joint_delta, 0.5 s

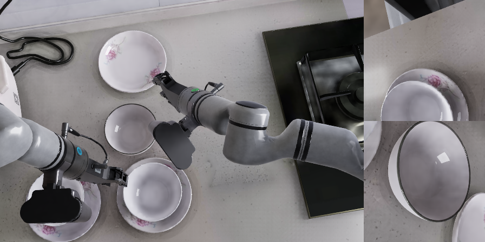R joints 57 103 -135 -78 -151 -51 136, 483 13 60, 57 33 -75, 65 38 66, 26. L joints -52 -69 131 91 82 73 -37, 293 131 97, -8 -33 -94, 23 91 -34, 29. Camera 119 31 938, 31 -5 -95, -16 -99 0

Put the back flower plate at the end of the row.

R565572499714547613435499 L442464497311483530549505
